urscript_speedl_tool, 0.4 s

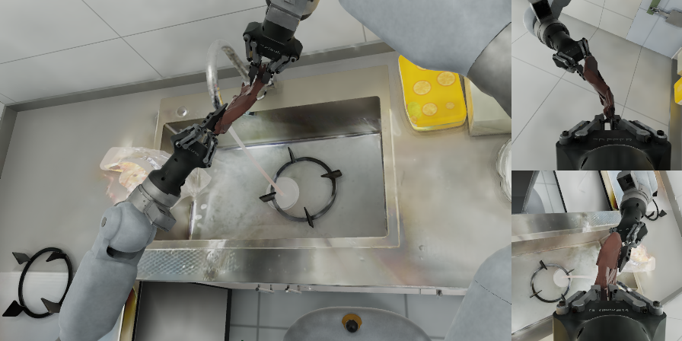R -218 591 390, -57 81 -14, -80 -51 33, 12. L -293 632 375, 71 -8 69, 34 91 -24, 10. Camera 1169, -33 88 34, 94 35 0

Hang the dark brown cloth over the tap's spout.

speedl(in_tool([0.003, 0.004, 0.000, 0.00, 0.00, 0.00]), a=5) # right
rq_move(255) # right
speedl(in_tool([-0.001, -0.004, -0.001, -0.06, -0.01, 0.08]), a=5) # left
rq_move(255) # left
